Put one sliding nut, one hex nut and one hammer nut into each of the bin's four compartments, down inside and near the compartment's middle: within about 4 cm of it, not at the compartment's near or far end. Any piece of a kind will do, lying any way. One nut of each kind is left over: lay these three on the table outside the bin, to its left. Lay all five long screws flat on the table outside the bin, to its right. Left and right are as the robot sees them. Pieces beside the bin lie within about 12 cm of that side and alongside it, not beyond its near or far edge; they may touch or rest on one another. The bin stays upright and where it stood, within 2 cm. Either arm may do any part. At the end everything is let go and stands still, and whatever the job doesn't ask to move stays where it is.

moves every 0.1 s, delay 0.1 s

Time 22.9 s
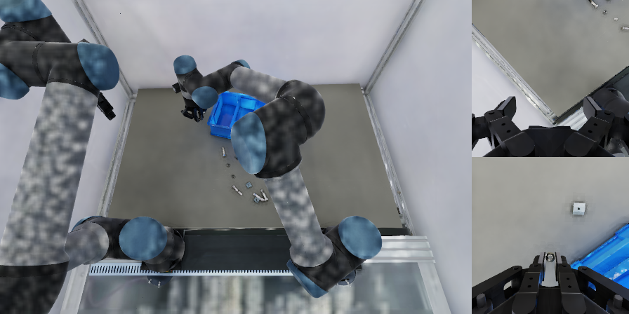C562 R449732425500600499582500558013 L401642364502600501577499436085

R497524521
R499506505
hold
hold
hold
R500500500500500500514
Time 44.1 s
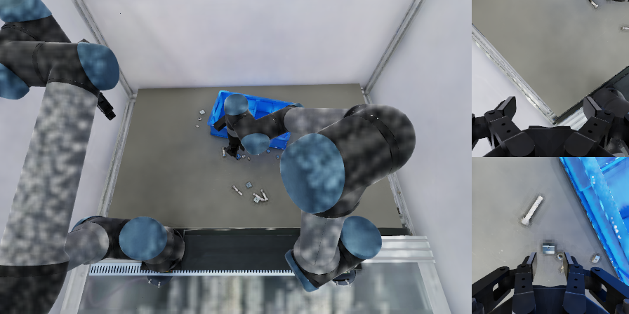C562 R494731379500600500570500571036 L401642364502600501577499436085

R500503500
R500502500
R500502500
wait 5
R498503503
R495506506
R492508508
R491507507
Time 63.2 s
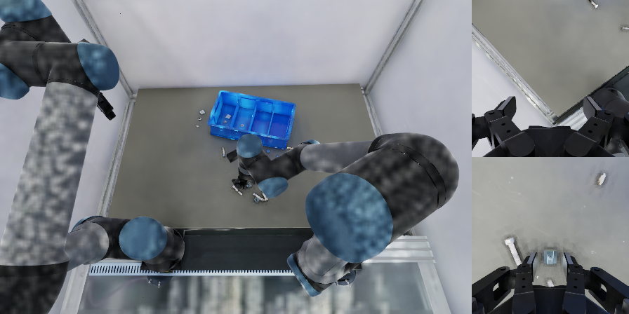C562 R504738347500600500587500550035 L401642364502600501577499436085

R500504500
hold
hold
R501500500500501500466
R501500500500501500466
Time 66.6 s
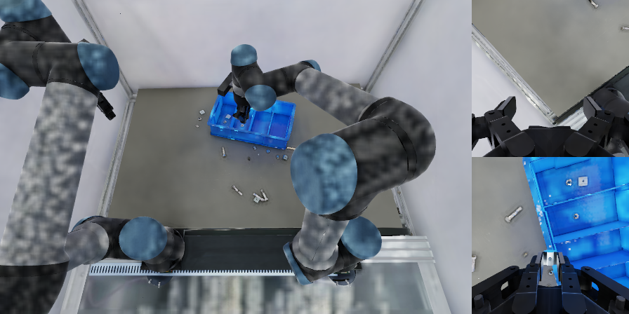C562 R500704402500600500549500587018 L401642364502600501577499436085

R497584570
R500580559
R501559539
R501529518
R500508505
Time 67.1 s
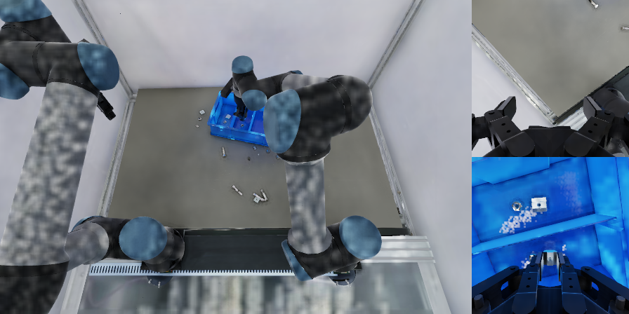C562 R499735427500600500549500587018 L401642364502600501577499436085

hold
hold
hold
R500500501500500500514
R500500500500500500508
R500490500500500500508
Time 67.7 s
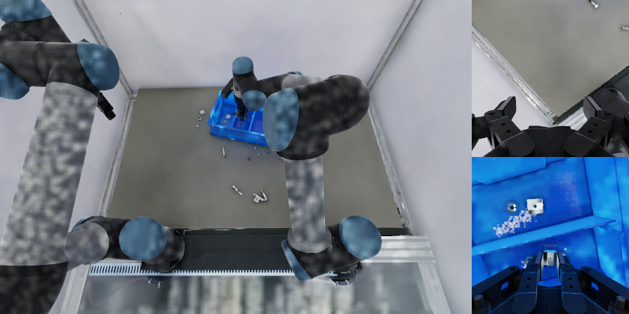C562 R499736428500600500549500587026 L401642364502600501577499436085

R500481500
R501467486500509500500
R502461473500517500500
R503456462501524500500
R502456461501523500500
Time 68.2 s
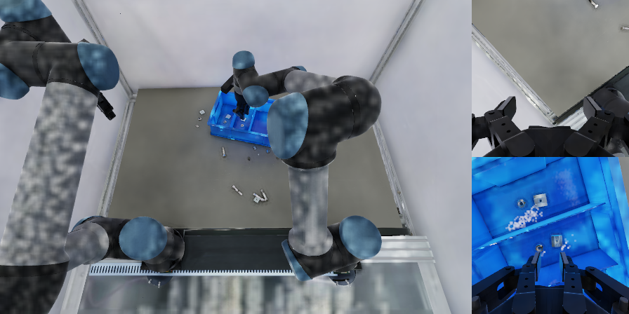C562 R500725422500600499560500580026 L401642364502600501577499436085

R502456460500523500500
R502456460500523500500
R502457460500523500500
R502457459500523500500
R500472472500514500500
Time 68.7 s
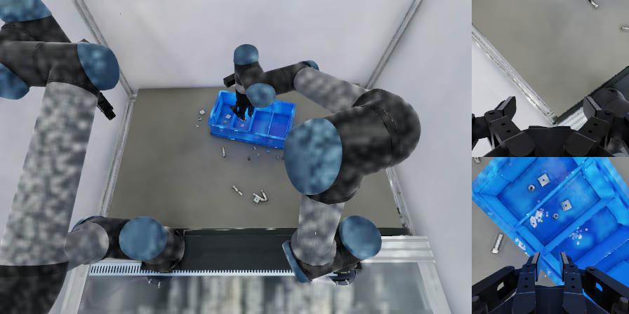C562 R502706406500600500585500552026 L401642364502600501577499436085

R499487486500506500500
R497500496
R498501497
R498500497
R498500497
R499500498
hold
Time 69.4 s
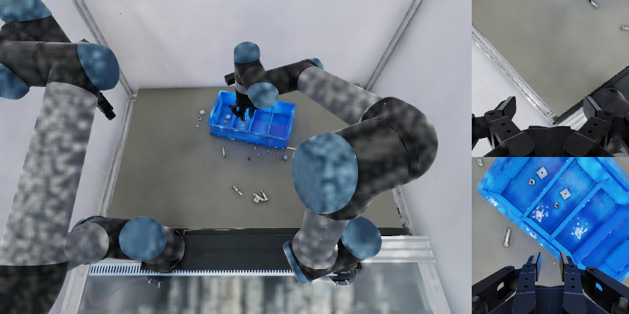C562 R502701401500600500590500544026 L401642364502600501577499436085

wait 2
R499508495500501500500
R499528482500505500500
R501553464500511500500
R504570447500515500500
R507571439500516500500
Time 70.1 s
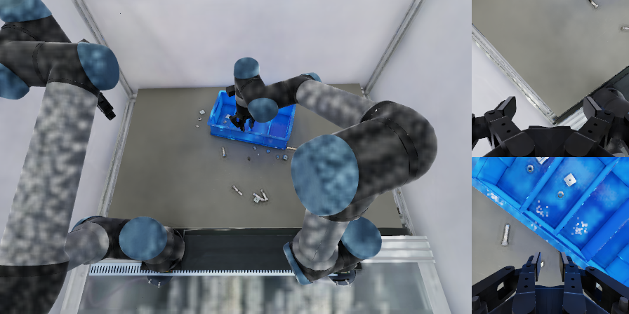C562 R503713392500600499593500537026 L401642364502600501577499436085

R508560441500514500500
R506539458500510500500
R503518479500505500500
R501505495
hold
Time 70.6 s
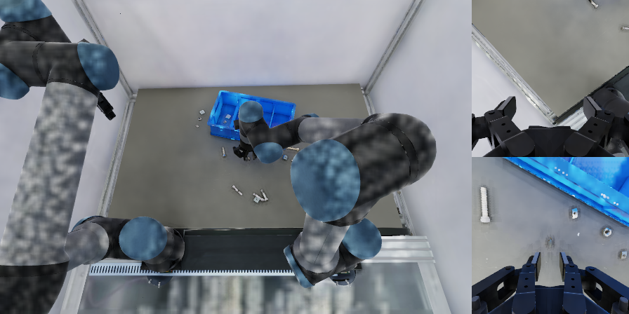C562 R505732373500600500598500522026 L401642364502600501577499436085

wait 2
R499503504
R498506507
R498508510
R498508511500499500500
R499511509
R500514506
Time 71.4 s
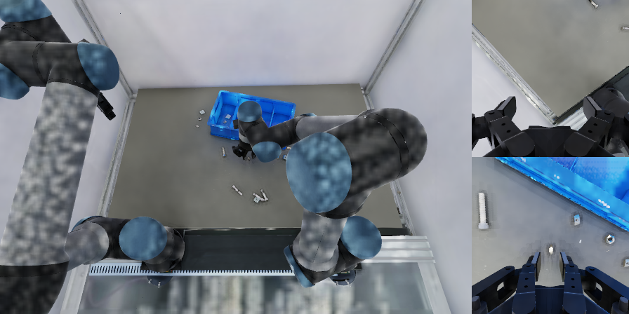C562 R504735376500600499597500522026 L401642364502600501577499436085

R501513503
R501510502
R502506502
R502504501
R502502501
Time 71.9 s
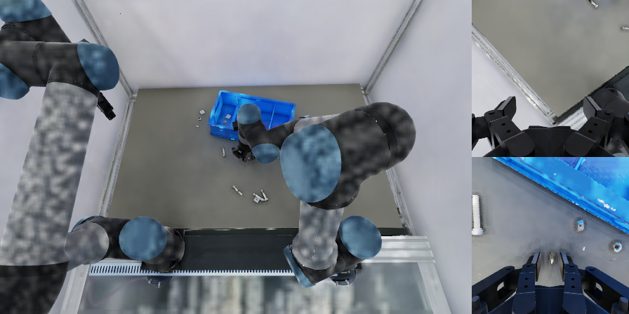C562 R504739377500600500597500523026 L401642364502600501577499436085

R502501501
R501501501500501500474
R501500501500500500474
R501500501500500500476
R501500500500500500491
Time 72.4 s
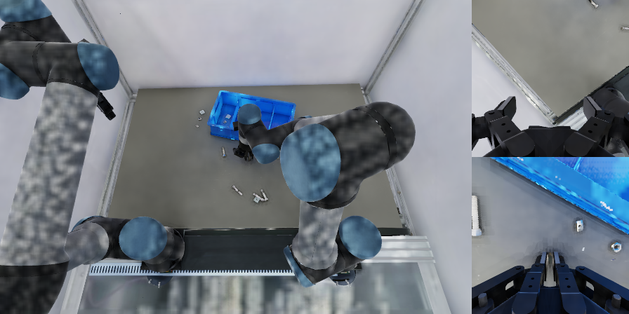C562 R504739377500600500597500523008 L401642364502600501577499436085

R500489500500501500494
R500478500500500500494
R498459504500492500494
R497447508500483500494
R488447526501477500494
